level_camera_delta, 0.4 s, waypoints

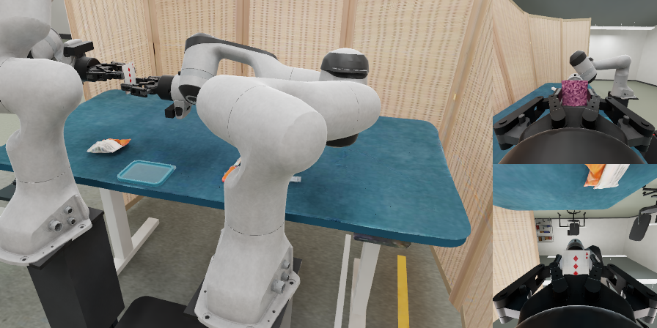R -356 369 1147, -96 0 29, -29 -1 -96, 53. L -373 335 1152, 96 0 -29, -29 -1 -96, 53. Camera 576, 0 50 87, 100 0 0

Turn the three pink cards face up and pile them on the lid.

R499500500500500500487 L500500500501501500517
